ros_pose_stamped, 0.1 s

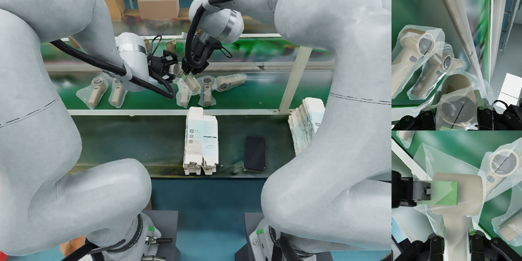R 603 78 141, -18 50 -85, 54 -67 -51, 28. L 641 114 150, 48 -71 -51, 49 -27 83, 47. Camera -110 5 717, 59 4 -80, 3 -100 -3
right_pose: {position: {x: 0.6027, y: 0.0778, z: 0.1406}, orientation: {x: -0.913, y: -0.300, z: 0.006, w: 0.278}}
right_gripper: {position: 0.0280}
left_pose: {position: {x: 0.6411, y: 0.1138, z: 0.1499}, orientation: {x: 0.792, y: 0.359, z: 0.084, w: 0.486}}
left_gripper: {position: 0.0470}

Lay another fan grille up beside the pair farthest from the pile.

right_pose: {position: {x: 0.6008, y: 0.0792, z: 0.1413}, orientation: {x: -0.912, y: -0.303, z: 0.007, w: 0.278}}
right_gripper: {position: 0.0502}
left_pose: {position: {x: 0.6403, y: 0.1158, z: 0.1483}, orientation: {x: 0.794, y: 0.360, z: 0.086, w: 0.482}}
left_gripper: {position: 0.0064}
